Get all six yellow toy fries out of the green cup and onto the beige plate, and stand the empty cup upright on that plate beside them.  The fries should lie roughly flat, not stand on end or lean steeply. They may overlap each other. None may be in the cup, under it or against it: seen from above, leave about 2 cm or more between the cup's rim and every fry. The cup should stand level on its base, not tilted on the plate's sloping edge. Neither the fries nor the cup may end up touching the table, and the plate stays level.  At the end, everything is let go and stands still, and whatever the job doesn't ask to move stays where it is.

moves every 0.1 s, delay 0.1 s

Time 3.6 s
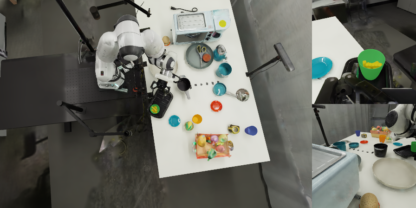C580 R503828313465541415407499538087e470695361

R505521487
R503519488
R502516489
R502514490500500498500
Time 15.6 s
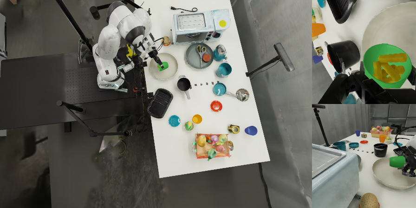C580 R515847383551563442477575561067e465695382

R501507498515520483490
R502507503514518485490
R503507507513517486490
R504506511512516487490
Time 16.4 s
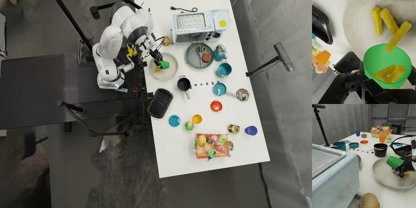C580 R518850388552564443525553581067e468698383

R501501518511517488490
R502500518511517488490
R502500518511517488490
R502500517511517488490
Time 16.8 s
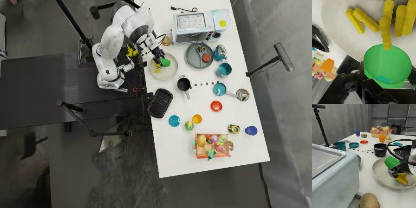C580 R520850393552563443544537582067e468699385

R502499515512518487490
R502497512512519487490
R502494509512519487490
R503489503510516489490
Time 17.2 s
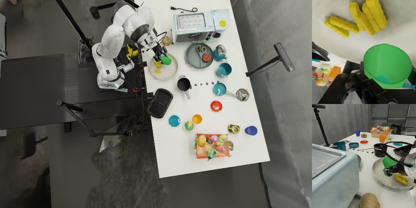C580 R523849398553563443561518577067e469700387

R503485498509514491490
R504479489505510495490
R505473481503506498490
R503476482501504501490
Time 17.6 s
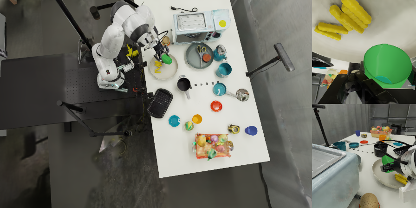C580 R526846399553562442571505571067e468700386

R498482484501503502490
R493489488501502503490
R490493492500501504490
R490495493501501504490
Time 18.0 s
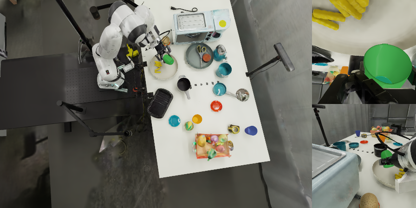C580 R528842396553561441572503569067e466697384

R490496493501501504490
R492495495501500504490
R495496497501499503490
R498497498
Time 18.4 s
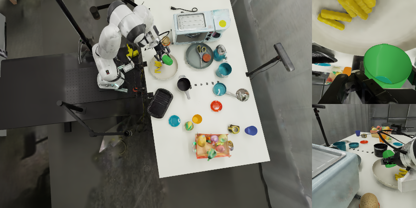C580 R526841395551563441573504568067e465696384

hold
hold
R501503500
R501503501
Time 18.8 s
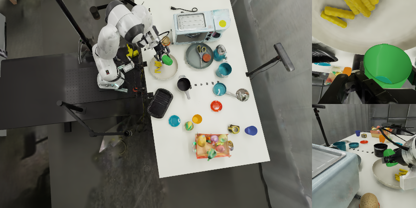C580 R525840394551564442572505569067e463694383

R501503501
R501503501
R501503501
R501503501
R501503501
R501503501
R501502501
R501502501
R502501502
R502501502
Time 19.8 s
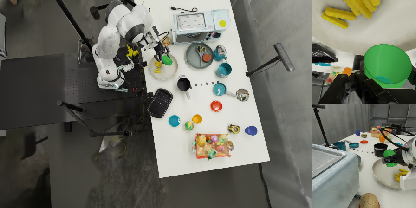C580 R525841394551564442572505569067e464695383

R502500502
R502500501
hold
hold
hold
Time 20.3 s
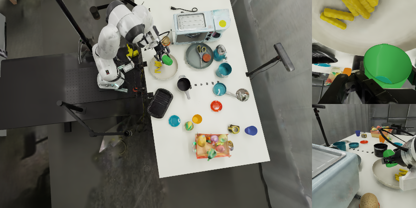C580 R526841394551564442572505569067e464695383

hold
R500499500492491508490
R500499500485483516490
R500499500475470528490
R501499500468461536490
R501499500464455541490
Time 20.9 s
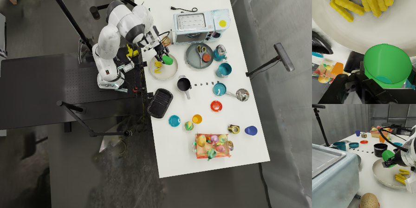C580 R526841395550564442555528579067e464695383

R501498499462453543490
R500498500461451544490
R500498500460450544490
R500498501460450545490
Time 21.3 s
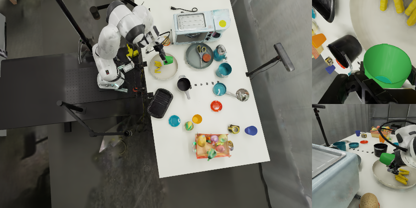C580 R526842394549564442495569572067e464695383

R500498501460450545490
R500498500461451543490
R501497500471464532490
R501497500471463532490
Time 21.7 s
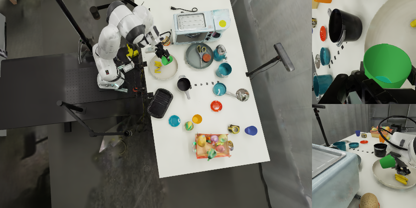C580 R525842394549565441436572526067e465695382

R501497500468460535490
R501497501464455539490
R503499498471465529490
R506500496478477518490
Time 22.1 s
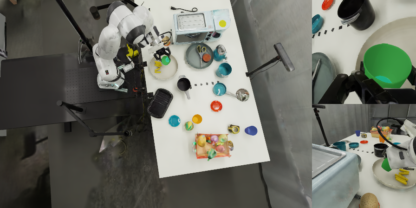C580 R525842394549564441413544476067e465695382

R510502490481485509490
R514505487480488506490
R517508486479488505490
R519509486479489504490
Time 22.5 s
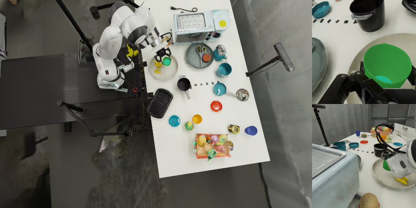C580 R527843391551559437415525454067e468698383

R519509486479489504490
R518508488480489503490
R515505493484491502490
R513504496487492500490
